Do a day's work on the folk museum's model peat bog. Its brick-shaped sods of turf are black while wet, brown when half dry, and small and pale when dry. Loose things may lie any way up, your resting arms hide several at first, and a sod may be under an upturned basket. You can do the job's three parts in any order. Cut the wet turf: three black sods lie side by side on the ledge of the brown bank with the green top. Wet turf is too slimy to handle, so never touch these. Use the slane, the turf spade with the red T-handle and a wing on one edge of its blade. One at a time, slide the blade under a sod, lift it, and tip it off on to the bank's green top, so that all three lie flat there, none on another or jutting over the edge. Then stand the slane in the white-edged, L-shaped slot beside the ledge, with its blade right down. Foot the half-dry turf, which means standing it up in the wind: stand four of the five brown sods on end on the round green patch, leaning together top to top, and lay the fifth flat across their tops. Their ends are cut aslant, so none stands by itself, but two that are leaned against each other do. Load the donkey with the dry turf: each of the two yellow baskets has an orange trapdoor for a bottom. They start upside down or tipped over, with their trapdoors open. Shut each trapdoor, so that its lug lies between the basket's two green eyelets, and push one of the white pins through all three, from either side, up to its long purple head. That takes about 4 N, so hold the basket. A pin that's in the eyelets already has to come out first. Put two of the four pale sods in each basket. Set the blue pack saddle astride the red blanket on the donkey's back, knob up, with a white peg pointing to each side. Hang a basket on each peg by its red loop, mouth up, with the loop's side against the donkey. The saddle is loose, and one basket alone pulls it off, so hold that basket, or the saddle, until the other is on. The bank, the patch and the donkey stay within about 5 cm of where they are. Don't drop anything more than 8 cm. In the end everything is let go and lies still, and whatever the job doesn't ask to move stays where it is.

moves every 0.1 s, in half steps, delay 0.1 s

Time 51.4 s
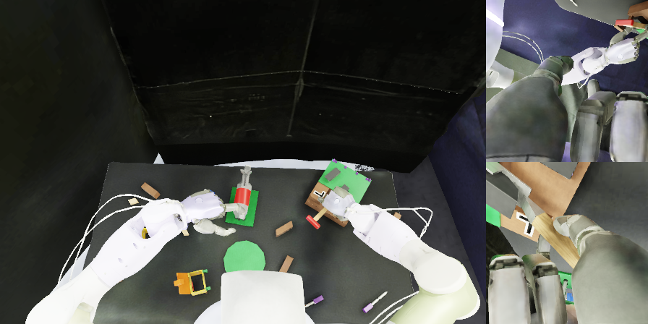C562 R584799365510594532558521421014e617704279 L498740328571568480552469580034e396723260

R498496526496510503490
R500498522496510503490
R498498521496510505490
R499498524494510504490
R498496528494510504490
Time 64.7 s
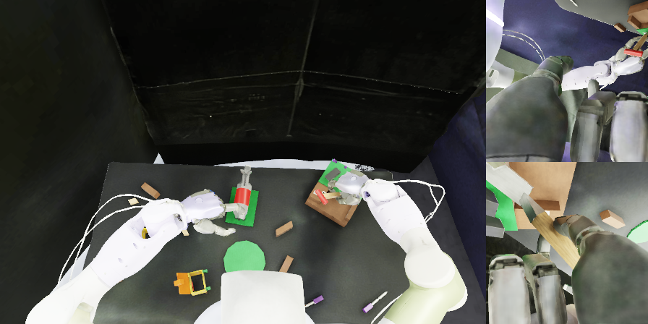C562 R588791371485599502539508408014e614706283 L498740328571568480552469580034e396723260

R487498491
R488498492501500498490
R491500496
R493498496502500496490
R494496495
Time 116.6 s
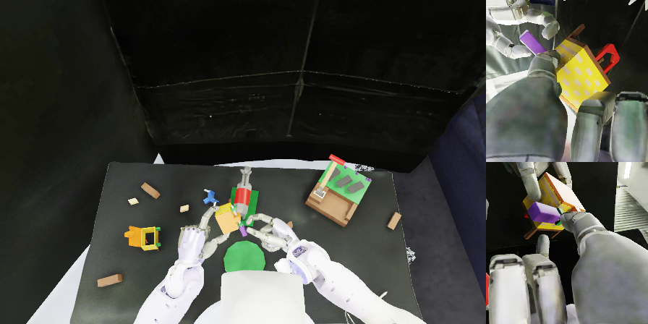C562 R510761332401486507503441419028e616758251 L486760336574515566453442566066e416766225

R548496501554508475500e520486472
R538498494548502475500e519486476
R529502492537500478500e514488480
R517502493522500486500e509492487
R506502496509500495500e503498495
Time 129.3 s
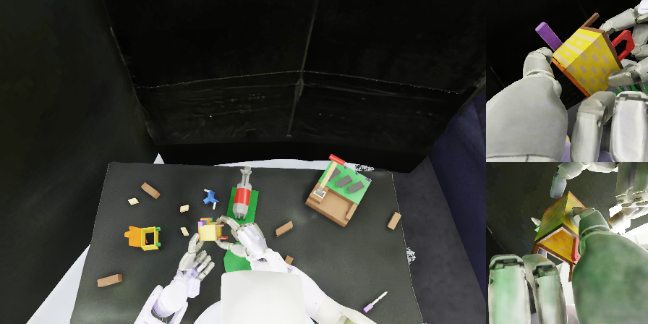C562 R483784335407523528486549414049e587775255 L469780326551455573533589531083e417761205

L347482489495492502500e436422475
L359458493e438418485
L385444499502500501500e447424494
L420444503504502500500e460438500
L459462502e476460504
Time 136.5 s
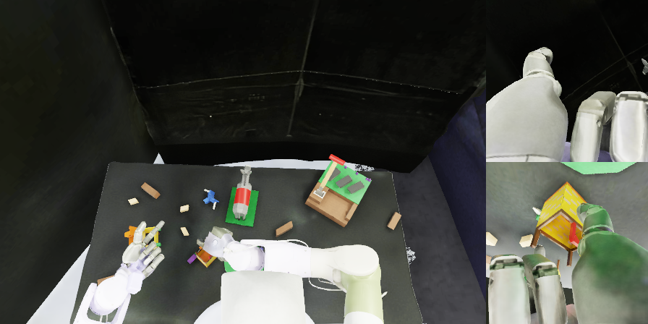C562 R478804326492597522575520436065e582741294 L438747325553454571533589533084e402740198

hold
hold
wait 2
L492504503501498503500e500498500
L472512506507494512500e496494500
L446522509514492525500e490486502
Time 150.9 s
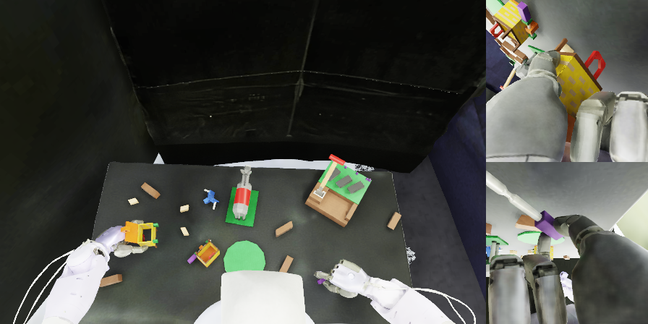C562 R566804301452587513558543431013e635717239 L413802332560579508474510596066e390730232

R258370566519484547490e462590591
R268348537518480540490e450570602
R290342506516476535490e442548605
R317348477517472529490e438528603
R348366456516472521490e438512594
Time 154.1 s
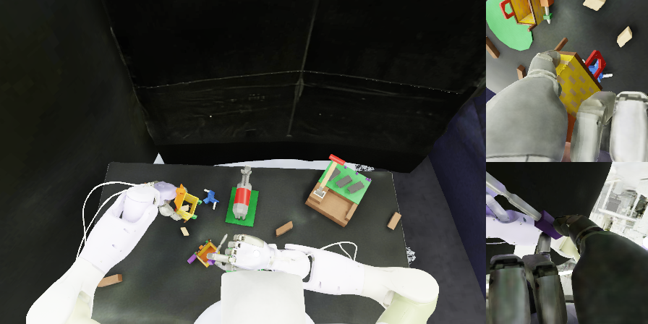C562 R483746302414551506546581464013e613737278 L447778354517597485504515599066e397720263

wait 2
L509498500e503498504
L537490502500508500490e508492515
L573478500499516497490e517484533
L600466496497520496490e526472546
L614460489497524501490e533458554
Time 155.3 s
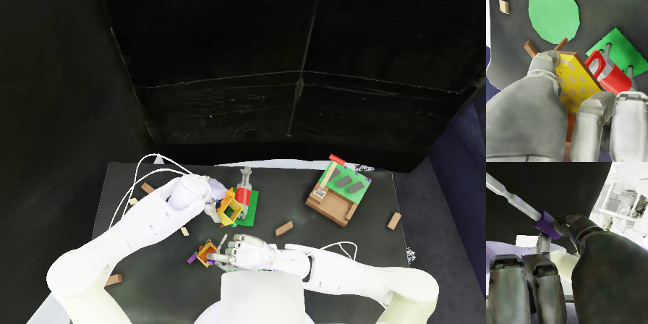C562 R483746302414551506546581464013e613737278 L486765346500597476533523591066e412700281

L516468472501512534490e562398510
L494470479503506535490e559402498
L479470488505502531490e553412488
L472472493505498527490e545428482
L472476498506496521490e533448483
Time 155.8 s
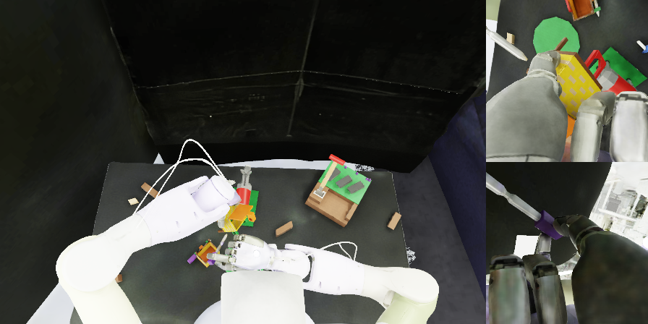C562 R483746302414551506546581464013e613737278 L487757340471593477532532589066e427676283

L482484500503498513490e519470489
L493494501e508490497
hold
hold
hold
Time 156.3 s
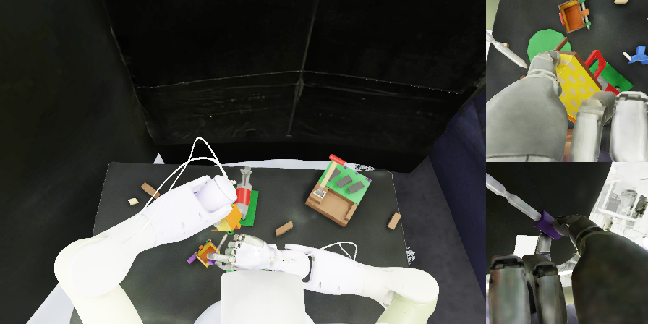C562 R483746302414551506546581464013e613737278 L484754340464591479528532590066e431669281

hold
R501502503498502499490
R502504505498504499490
R501504507496506498490
R499504506496506498490
R504506511
R506508514498502499490
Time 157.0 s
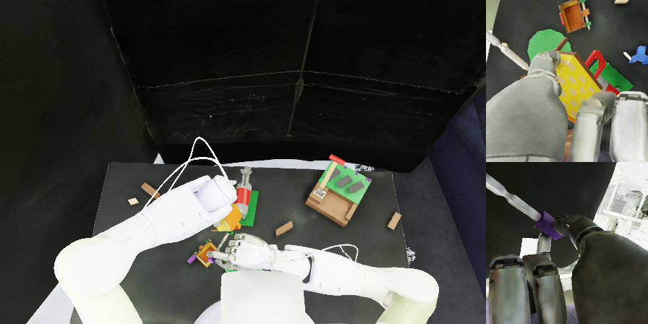C562 R483747304415552508545580460013e613737278 L484754340464591478528533590066e431669281

R509508518
R511510519
R510510521
R510508521
R510508521
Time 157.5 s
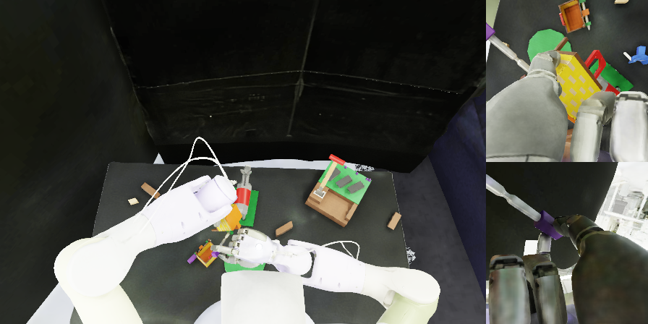C562 R485750309415553509545579459013e614737278 L484754340464591478528533590066e431669281

R512508521
R513508520
R511510519
R510510521
R510508521
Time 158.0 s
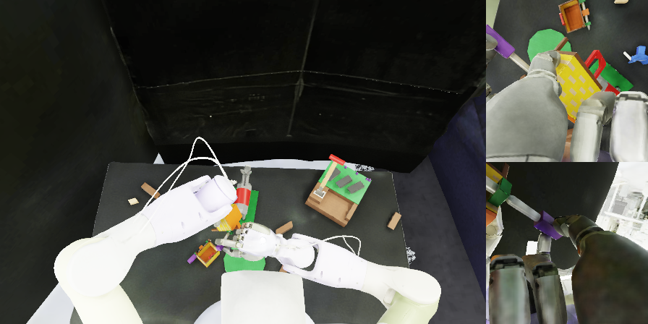C562 R488752314415553508545579460013e614736277 L484754340464591478528532590066e431669281

R507504512
R505504512
R506504514
R506504514
R507504512
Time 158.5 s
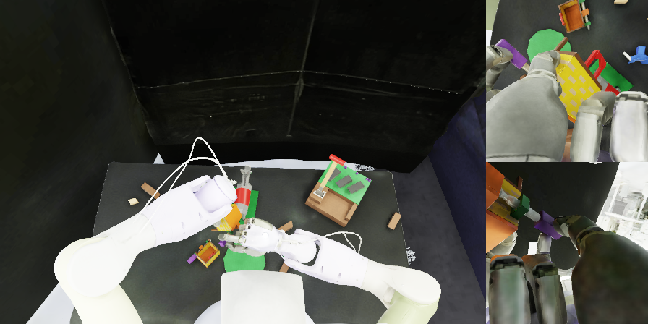C562 R490754317415553508546579459013e614737277 L484754340464591479528532590066e431669281

R505504512
R505504512
R507506512
R505506512
R505504509
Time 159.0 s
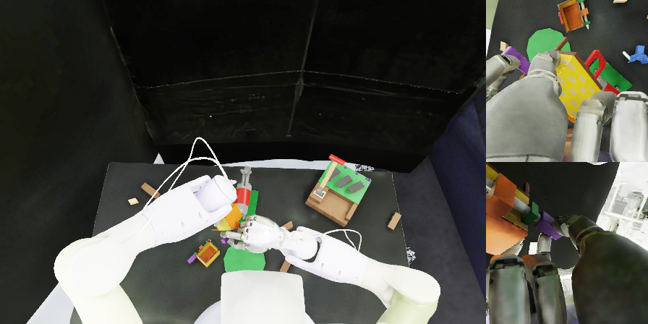C562 R491755320415552508545579460013e614737278 L484754340464591479528532591066e431669281

R505502507
R504502506
R503504508
R505504509
R505504512
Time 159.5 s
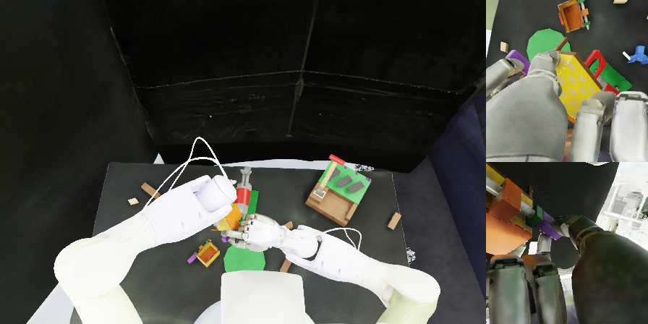C562 R492755321415552508545580460013e613737278 L484754340464591479528532591066e431669281

R505506512
R503504508
R503502504
R501500503
R500500500
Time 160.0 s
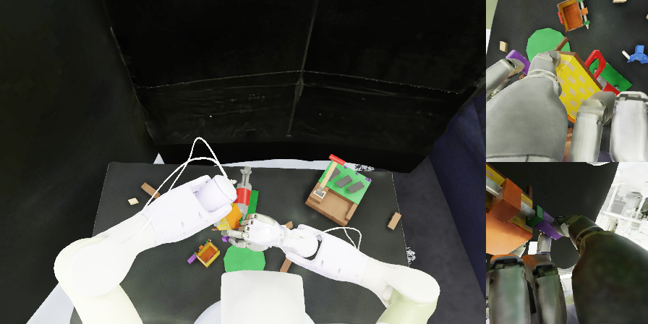C562 R492755321415552508545580460013e613737278 L484754340464591479528532591066e431669281

R500500500
hold
hold
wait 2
R501500503500502500520
R501500503500502500520
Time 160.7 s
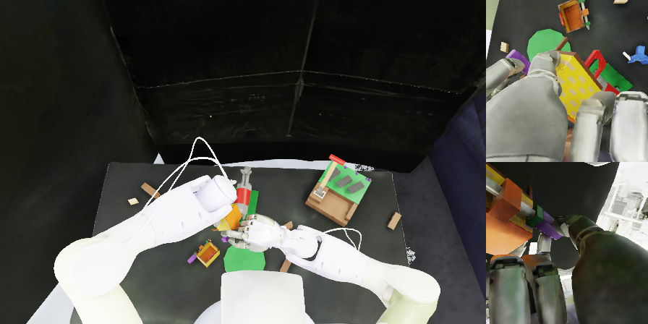C562 R492755321415553508545579460013e614737278 L484754340464591479528532590066e431669281

R502500501500500500514
L500498504
hold
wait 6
R513494500e511488496
R550476498501498498500e536458482
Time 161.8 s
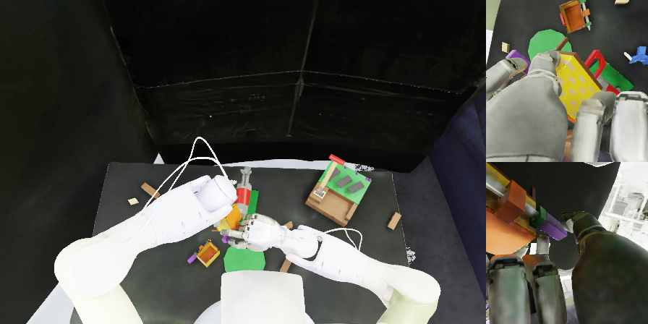C562 R492755321415553508545579460028e615735277 L484754340464591478528533590066e431669281

R589452497502498496500e560432460
R605436496e568424440
R593436492499504502500e557436434
R562454492e535462451
R526480497e513486478
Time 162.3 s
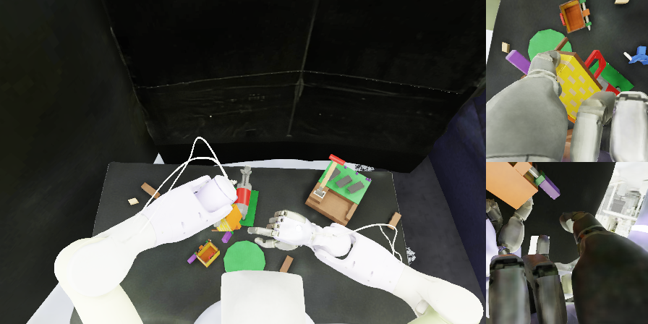C562 R513742319415553508546579459028e627721266 L484754340464591478528533590066e431669281

R506496501
R500502500
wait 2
R500500500499502502500e500502500
R498500504496502505500e499504502
R497500510488504505500e498506504
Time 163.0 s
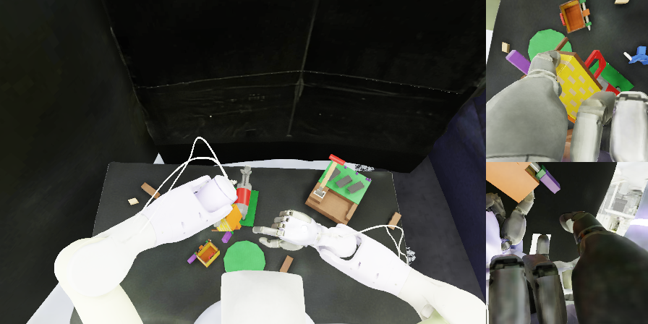C562 R515741319415552509544579458028e628720264 L484754340464591478528533590066e431669281

R496500513483506507500e496508505
R496500518478508509500e496510505
R494502522472510511500e495512506
R495506524467512513500e495516506
R495508529462514515500e493518505
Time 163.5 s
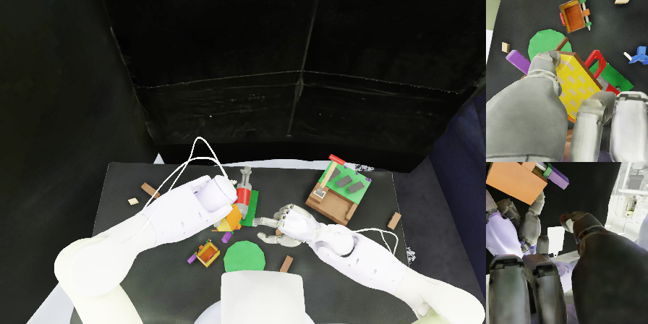C562 R514741323411546505534572440028e627723265 L484754340464591478528533590066e431669281

R496514531457514515500e492522507
R496520531454514517500e490524506
R498524532448514519500e490526506
R498530532446514518500e488528505
R498538532442514518500e487532503
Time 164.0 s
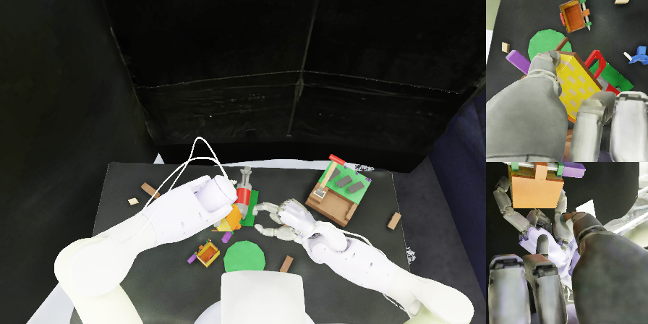C562 R513745332405532500515543411028e625729267 L484754340464591478528533590066e431669281

R497546530438514521500e487534503
R496552522436514522500e487536500
R496556518433512523500e486538497
R494560513432510525500e485538495
R493564505432508525500e486540493
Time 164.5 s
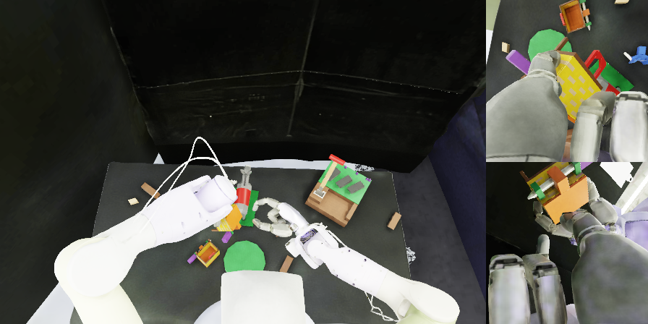C562 R513758339401511499499486401028e622738267 L484754340464591478528533590066e431669281

R492564498431508526500e486540488
R492564494430506528500e485540486
R491562487431504531500e484540483
R489558481432504534500e486540480
R488554479432504534500e485540477
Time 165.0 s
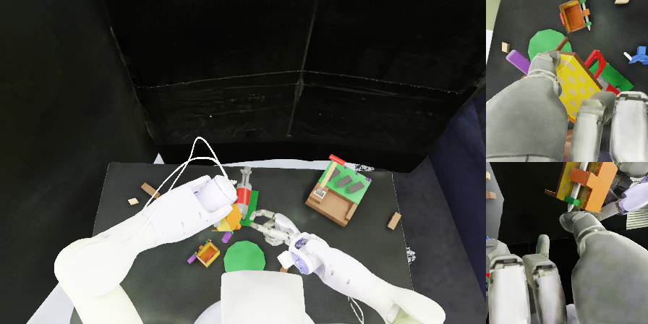C562 R511774338401485506506430429028e618748263 L484754340464591478528533590066e431669281

R487548476436502535500e486538475
R491542473439502537500e486536475
R493536474442502536500e485532471
R494532477444504537500e485532471
R495526478448504537500e485530471
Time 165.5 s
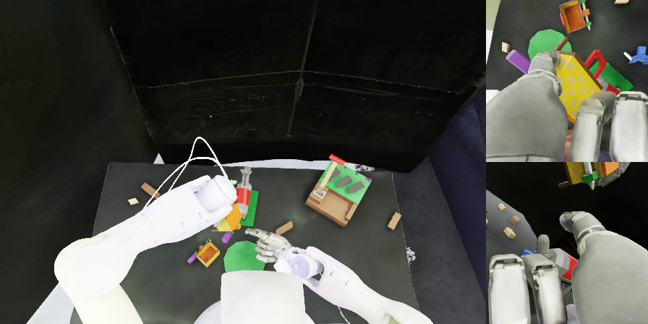C562 R509785333412461525534409477028e614758256 L484754340464591478528533590066e431669281

R501522480453504537500e486526469
R503518484457506537500e488524470
R507516486460506536500e488522470
R508514488464506533500e490518471
R511514492470508530500e491516473
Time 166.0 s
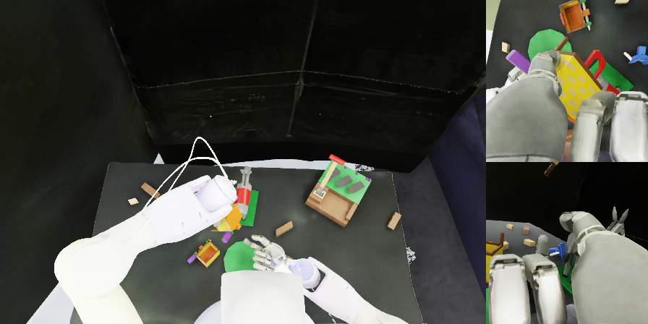C562 R510790329430448549563423510028e610764249 L484754340464591478528533590066e431669281

R512512493473508527500e492514476
R512510495477506524500e493512479
R511508496481506520500e494510481
R509506495486504515500e495506484
R506504496490504511500e496504489
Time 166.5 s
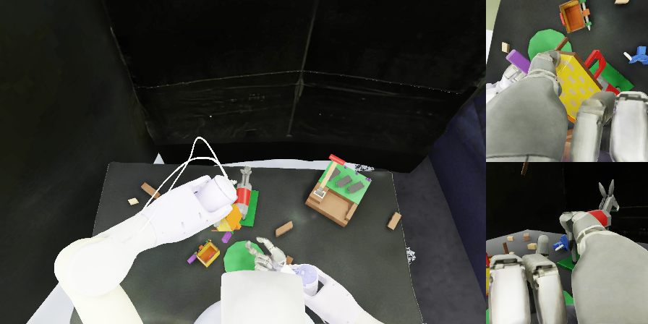C562 R513792328445446564580443520028e608767243 L484754340464591478528533590066e431669281

R504504497495502506500e498502495
Re499502497
hold
hold
hold
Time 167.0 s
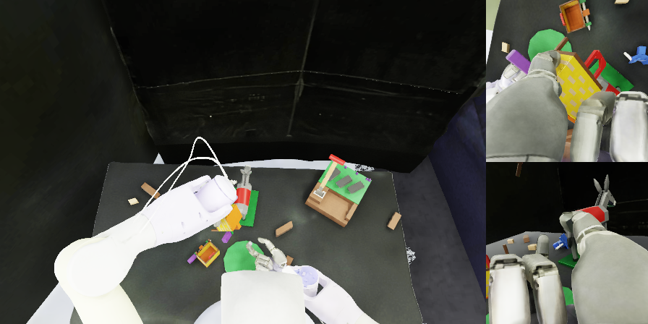C562 R514793328448447567582447521028e608768242 L484754340464591478528533590066e430670281

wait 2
L507506495495494491490e492510503
L526520484482480469490e469538509
L538530476467464446490e445570513
L537528480457452434490e430590506
L522516491457448434490e430594497
L506508501462452446490e440580486
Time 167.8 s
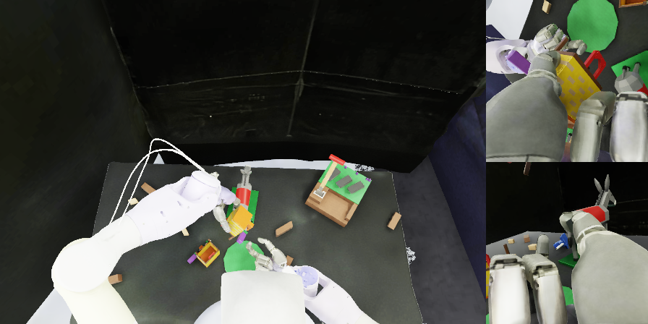C562 R514793328448447567582447521028e608768242 L492759336512587451518546587066e420683282

L495504506477468466490e461550488
L496502503491486487490e486518493
hold
hold
hold
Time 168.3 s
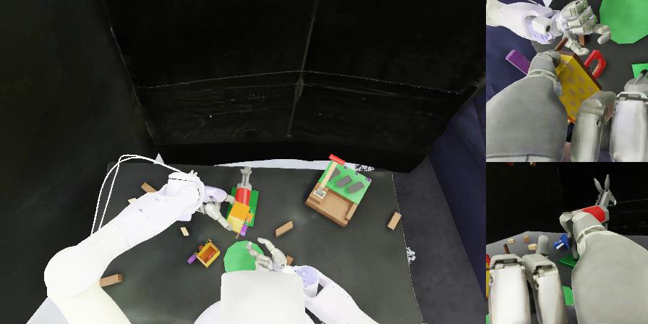C562 R514793328448447567582447521028e608768242 L492760336539574445512555583066e412694280

hold
L510512494494496490490e499512502
L531542482477486466490e496540507
L545572476459470442490e492574507
L541590480453454432490e490596502
L521596493456446436490e490598493
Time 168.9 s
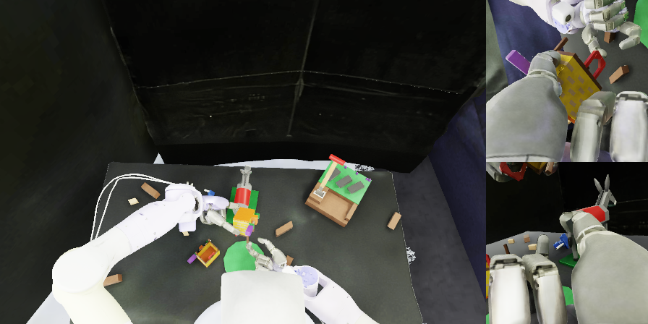C562 R514793328448447567582447521028e608768242 L499770333568545442519566573066e411703281

L500590500464448451490e493584488
L491562500477464473490e495554488
L494524499493486492490e496520494
hold
hold
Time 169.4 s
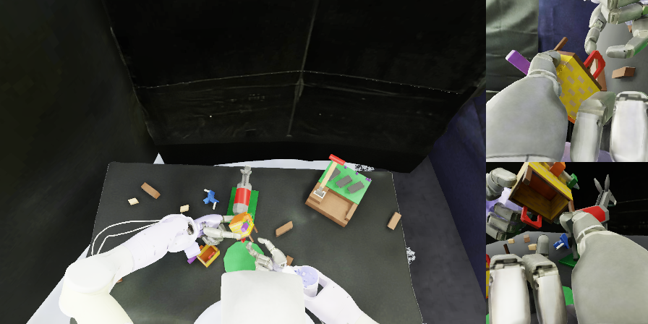C562 R514793328448447567582447521028e608768242 L499785333592510461518576563066e409718279

hold
hold
R500500500500500500539
R500500500500500500539
R500500500500500500520
hold
